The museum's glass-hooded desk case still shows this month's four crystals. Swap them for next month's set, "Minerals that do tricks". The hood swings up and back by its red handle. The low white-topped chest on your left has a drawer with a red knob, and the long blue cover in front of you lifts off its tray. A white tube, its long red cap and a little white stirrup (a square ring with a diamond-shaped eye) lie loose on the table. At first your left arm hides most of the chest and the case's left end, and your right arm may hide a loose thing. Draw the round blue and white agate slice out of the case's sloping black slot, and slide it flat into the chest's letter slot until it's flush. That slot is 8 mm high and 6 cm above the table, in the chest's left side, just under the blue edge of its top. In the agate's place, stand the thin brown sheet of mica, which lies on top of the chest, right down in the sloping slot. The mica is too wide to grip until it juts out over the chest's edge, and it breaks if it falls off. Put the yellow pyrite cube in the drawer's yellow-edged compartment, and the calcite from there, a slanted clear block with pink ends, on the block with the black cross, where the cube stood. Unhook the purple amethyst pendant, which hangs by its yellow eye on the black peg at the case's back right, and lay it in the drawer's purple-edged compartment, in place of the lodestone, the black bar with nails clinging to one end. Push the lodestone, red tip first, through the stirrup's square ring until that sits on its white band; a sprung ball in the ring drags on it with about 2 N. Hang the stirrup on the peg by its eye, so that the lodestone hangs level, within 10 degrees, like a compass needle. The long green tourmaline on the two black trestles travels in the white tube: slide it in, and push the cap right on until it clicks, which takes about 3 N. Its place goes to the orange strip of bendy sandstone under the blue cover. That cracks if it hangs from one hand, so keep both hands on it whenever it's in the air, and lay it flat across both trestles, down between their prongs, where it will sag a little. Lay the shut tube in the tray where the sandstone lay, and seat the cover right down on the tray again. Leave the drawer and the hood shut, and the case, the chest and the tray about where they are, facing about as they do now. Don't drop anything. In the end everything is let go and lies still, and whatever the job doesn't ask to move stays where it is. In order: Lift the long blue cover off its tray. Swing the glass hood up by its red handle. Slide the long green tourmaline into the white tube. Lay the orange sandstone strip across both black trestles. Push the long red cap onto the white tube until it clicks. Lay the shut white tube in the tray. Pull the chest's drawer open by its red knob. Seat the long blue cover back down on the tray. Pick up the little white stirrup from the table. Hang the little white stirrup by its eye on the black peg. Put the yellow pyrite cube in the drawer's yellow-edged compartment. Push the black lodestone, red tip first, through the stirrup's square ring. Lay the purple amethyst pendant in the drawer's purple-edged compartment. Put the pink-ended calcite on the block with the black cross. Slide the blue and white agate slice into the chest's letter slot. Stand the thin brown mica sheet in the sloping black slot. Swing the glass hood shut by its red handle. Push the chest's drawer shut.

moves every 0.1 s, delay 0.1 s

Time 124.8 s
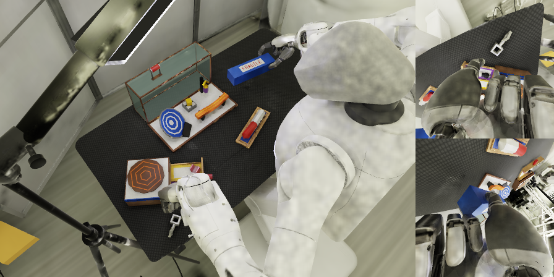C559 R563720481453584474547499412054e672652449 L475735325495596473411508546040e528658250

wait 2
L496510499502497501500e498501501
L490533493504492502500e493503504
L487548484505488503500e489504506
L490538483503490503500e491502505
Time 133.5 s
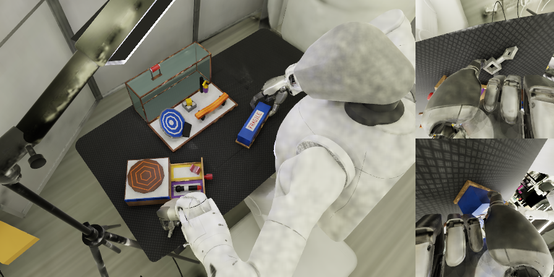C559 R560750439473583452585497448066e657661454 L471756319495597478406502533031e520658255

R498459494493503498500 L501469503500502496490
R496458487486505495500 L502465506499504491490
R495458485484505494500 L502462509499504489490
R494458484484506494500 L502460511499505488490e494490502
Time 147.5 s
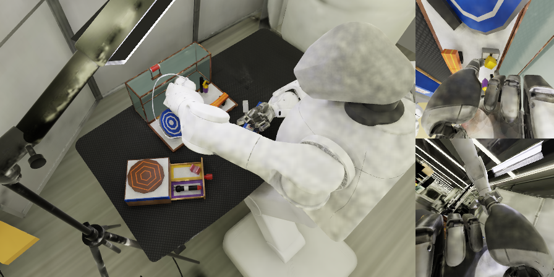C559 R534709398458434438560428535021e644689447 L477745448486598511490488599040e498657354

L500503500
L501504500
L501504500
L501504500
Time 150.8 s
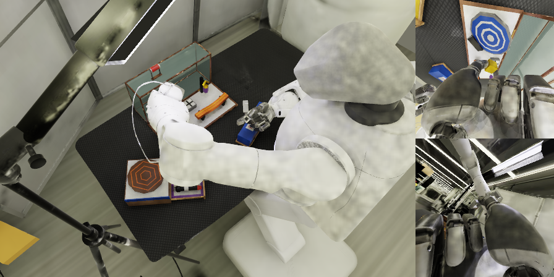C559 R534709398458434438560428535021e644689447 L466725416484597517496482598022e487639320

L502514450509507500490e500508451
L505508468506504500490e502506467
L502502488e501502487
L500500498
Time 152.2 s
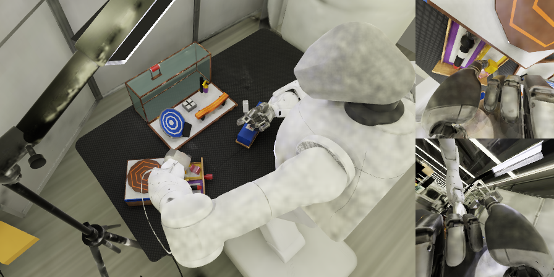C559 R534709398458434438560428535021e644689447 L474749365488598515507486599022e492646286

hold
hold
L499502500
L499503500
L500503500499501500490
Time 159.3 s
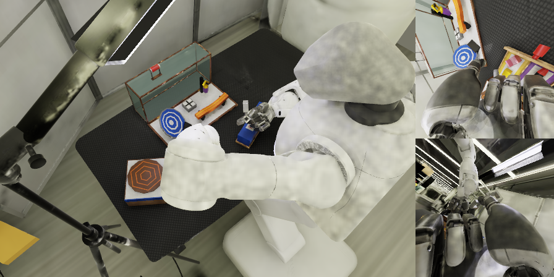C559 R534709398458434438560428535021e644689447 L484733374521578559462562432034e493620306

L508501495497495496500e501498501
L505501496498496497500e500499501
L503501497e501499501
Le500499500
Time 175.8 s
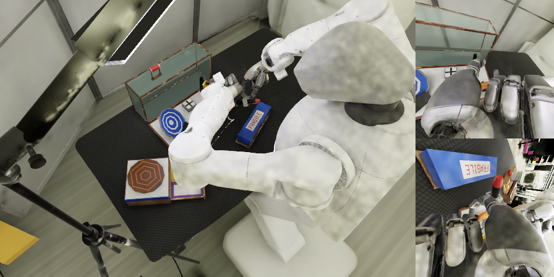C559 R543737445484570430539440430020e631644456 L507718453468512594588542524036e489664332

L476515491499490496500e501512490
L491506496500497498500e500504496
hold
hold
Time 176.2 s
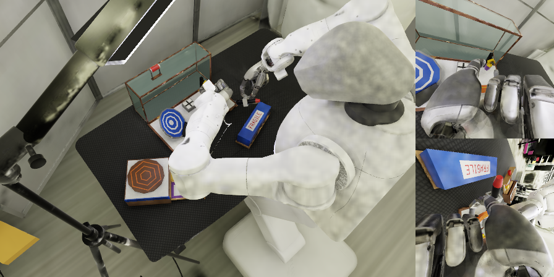C559 R543737445484570430539440430020e631644456 L498724450458515589586537535036e490670329

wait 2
L501500506501497498500e503506504
L502503520504490492500e510521513
L504511531506482484500e521539522
L504523531505476478500e531550524
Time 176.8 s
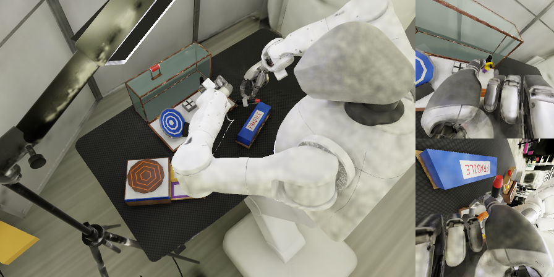C559 R543737445484570430539440430020e631644456 L497724456449516584584528546036e493675332

L503537520502473475500e538551520
L504544507499476476500e537543513
L504534499498484484500e525527507
L504515498498494494500e510510502
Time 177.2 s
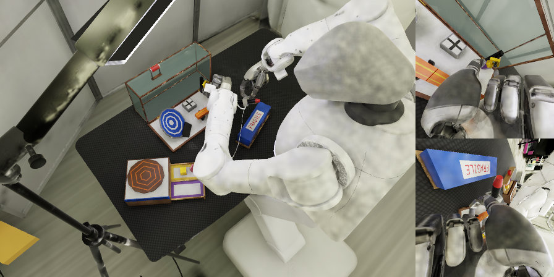C559 R543737445484570430539440430020e631644456 L498741462429536561565500576036e506694339

L502503500
hold
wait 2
L500501501
L498501502
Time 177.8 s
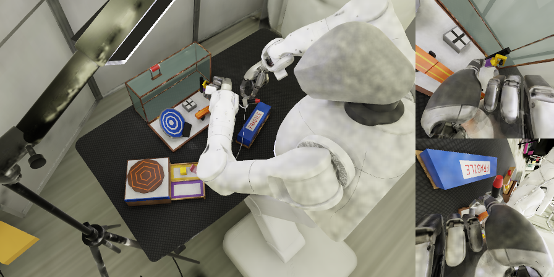C559 R543737445484570430539440430020e631644456 L498742462429537560564500577036e509696340

L498501503501501499500
L498501503e508508499
L497501502e510510500
L499503501
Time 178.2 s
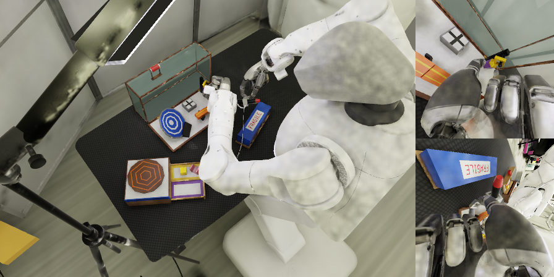C559 R543737445484570430539440430020e631644456 L497742463430537561565499576036e510697340

L498502502
L498502503
L498501503
L498501503
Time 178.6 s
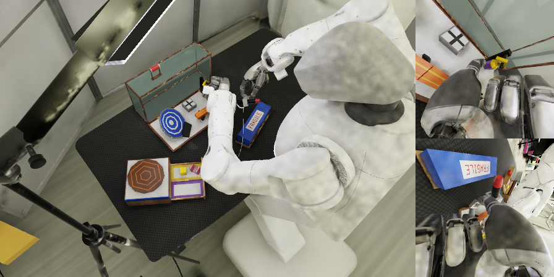C559 R543737445484570430539440430020e631644456 L496743463430538561565499576036e511698341

L498501503e507505502
L498501503e507506502
L499503502
L498502502
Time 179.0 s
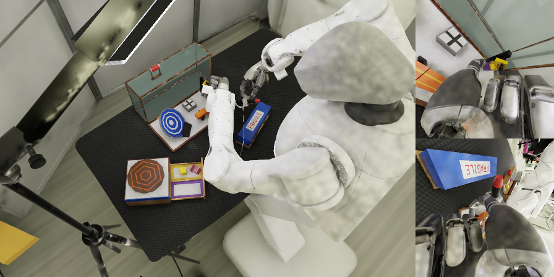C559 R543737445484570430539440430020e631644456 L495744465430538561565499576036e513699342

L498501503
L498501502
hold
hold
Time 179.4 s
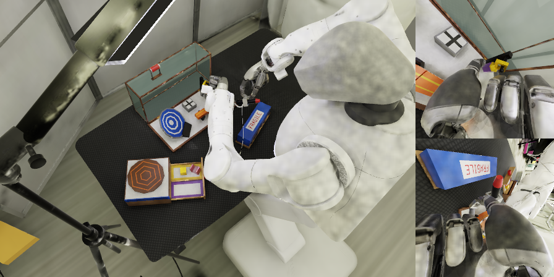C559 R543737445484570430539440430020e631644456 L495744465430537561565499576036e514699343

hold
hold
L500500501500500500463
L500500500500500500463
L501500500500500500482
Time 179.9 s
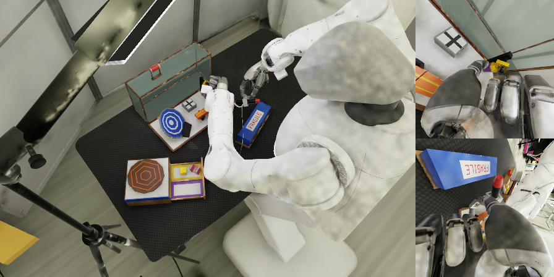C559 R543737445484570430539440430020e631644456 L494744465430537561565499576021e514699343

L500500500500500500482
L500500500500500500482
L500497500
L500494500
L499496500
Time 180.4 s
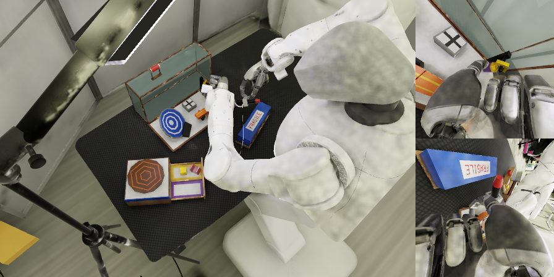C559 R543737445484570430539440430020e631644456 L495743465430537561565499576021e513699343

hold
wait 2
L499499498
L499498497
L500499497
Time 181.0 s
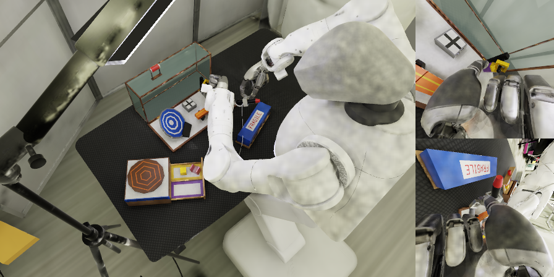C559 R543737445484570430539440430020e631644456 L494742465430537561565499576021e513699342

L501500497
L502501497
L502501497
L502500497
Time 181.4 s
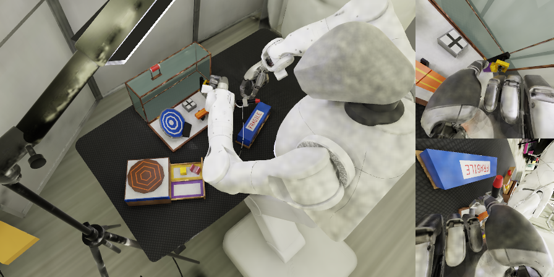C559 R543737445484570430539440430020e631644456 L495742464430537561565499576021e513699341

L502500497
L502500497
L502501497
L502501497
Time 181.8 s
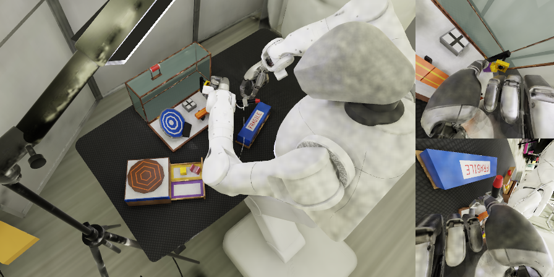C559 R543737445484570430539440430020e631644456 L496742463430537561565499576021e512700339

L503500497
L502500497e504505497
L502500497e504505497
L503500497
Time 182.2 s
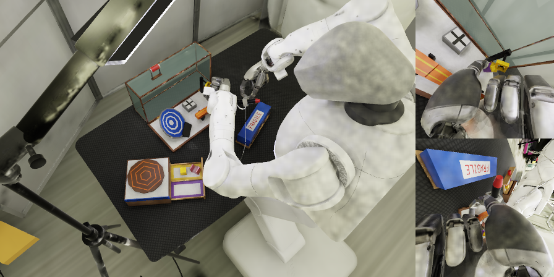C559 R543737445484570430539440430020e631644456 L497742461430537561565499576021e513701338

L502500497
L502501497
L502501498
hold
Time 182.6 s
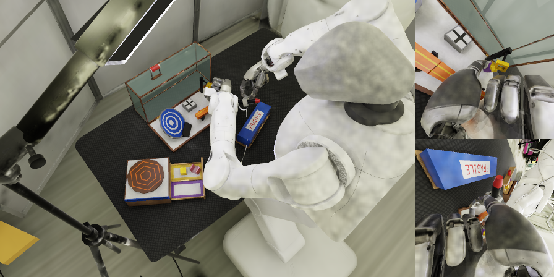C559 R543737445484570430539440430020e631644456 L498742460430537561565498576021e513701337

hold
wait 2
L505490490
L510480480
L499472473
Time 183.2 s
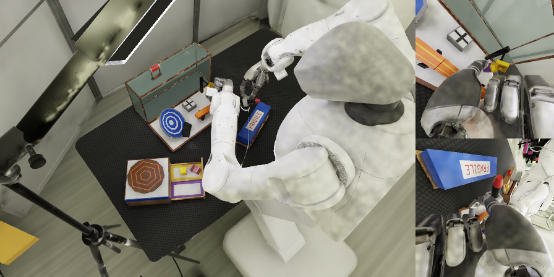C559 R543737445484570430539440430020e631644456 L500739457430537561565499576021e512701333

L489465469
L485461467
L486461467
L486462467
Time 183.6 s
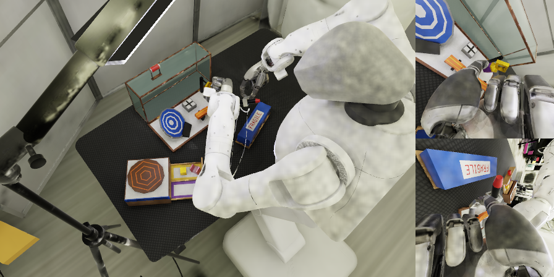C559 R543737445484570430539440430020e631644456 L496721443430537561565498576021e504697319

L486461467
L491478482
L497496496
hold
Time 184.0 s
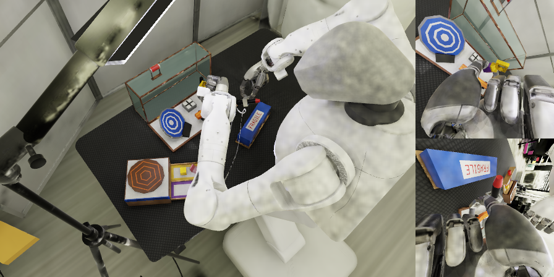C559 R543737445484570430539440430020e631644456 L492711434430537561565499576021e500693311

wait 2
L502499501e499499501
L506497504501503501490e498497503
L512493509501507504490e495494505
L518491512501510506490e493491509
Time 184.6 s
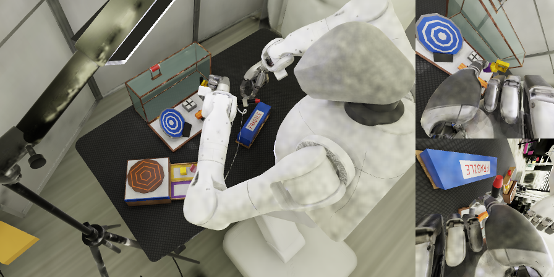C559 R543737445484570430539440430020e631644456 L495711436431536563568499574021e500692312

L523489514502512507490e491488510
L527488515502514509490e490484512
L531488515501517510490e489481514
L533491513501519511490e488478514
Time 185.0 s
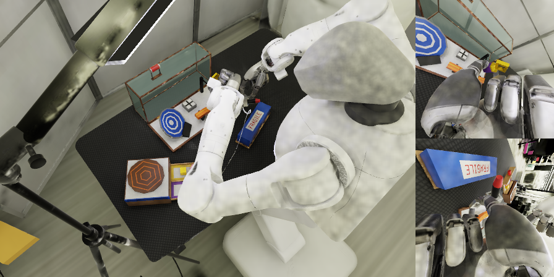C559 R543737445484570430539440430020e631644456 L506706442442527577581507559021e496686316

L533494509500519512490e488474514
L531498504498520513490e488471513
L529502500497521514490e489468512
L524506495496520514490e490466511
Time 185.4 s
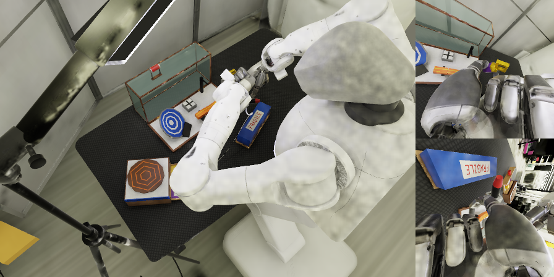C559 R543737445484570430539440430020e631644456 L521705446464520591592524531021e491674322

L517511490494519514490e491464509
L508514484492518514490e493462506
L499517479490517515490e494460504
L490518475489515514490e497460501
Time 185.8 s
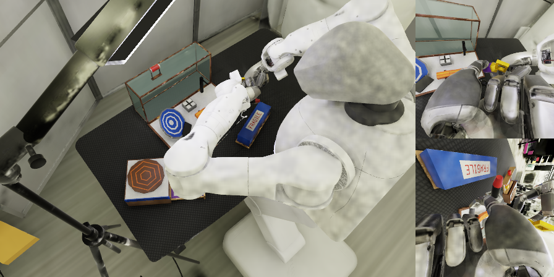C559 R543737445484570430539440430020e631644456 L527711440487525596589545501021e487659325

L482517471488512513490e499461498
L474515468487510512490e500462496
L468513465486508511490e502462493
L463510463486505511490e504464491
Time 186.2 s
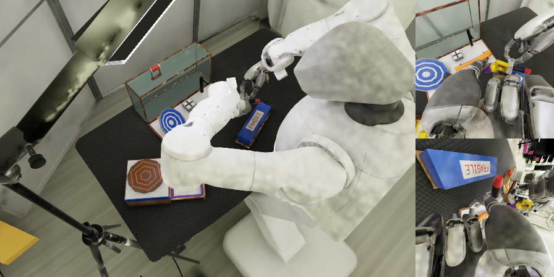C559 R543737445484570430539440430020e631644456 L517720425498545589576559472021e487640324

L460505462486503509490e505467489
L460502461487501507490e506470488
L461499461488499507490e507472487
L464496463488497506490e508476487
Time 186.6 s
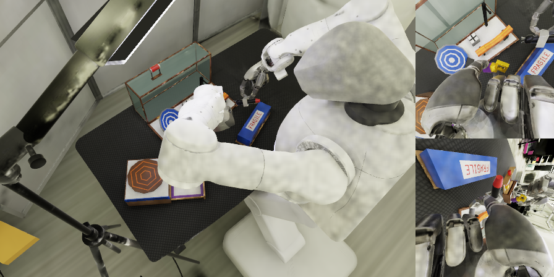C559 R543737445484570430539440430020e631644456 L501722407493562578568560458021e489627319

L468494465490497504490e507480487
L472494469492497503490e507483488
L477494473493496503490e506486490
L482494478494497502490e505489491
